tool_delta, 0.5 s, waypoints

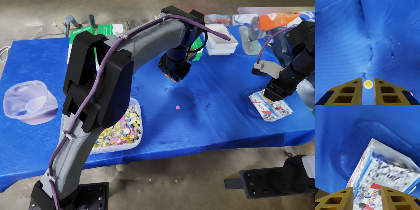R 408 475 289, 0 100 -3, 66 2 75, 26. L 80 493 363, 8 99 11, 79 0 -61, 8. Camera 552, 4 89 45, 100 -4 0

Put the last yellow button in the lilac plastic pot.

R642356490498501501499 L359378426500499489495
